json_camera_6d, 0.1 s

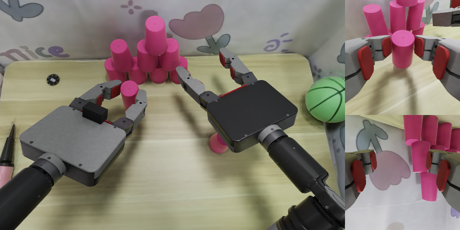R 77 -132 632, -39 -63 67, -91 40 -15, 106. L -106 -57 599, 32 -52 80, 91 40 -10, 44. Camera 707, 3 -30 -95
{"right": {"position": [0.077, -0.132, 0.632], "rotation": [0.168, 0.664, 0.728, -0.906, 0.396, -0.152], "gripper": 0.106}, "left": {"position": [-0.106, -0.057, 0.599], "rotation": [0.267, -0.757, -0.597, 0.910, 0.401, -0.101], "gripper": 0.044}}

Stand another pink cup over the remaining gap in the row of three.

{"right": {"position": [0.091, -0.094, 0.643], "rotation": [0.143, 0.646, 0.750, -0.920, 0.366, -0.140], "gripper": 0.106}, "left": {"position": [-0.104, -0.102, 0.553], "rotation": [0.312, -0.729, -0.610, 0.871, 0.476, -0.123], "gripper": 0.043}}
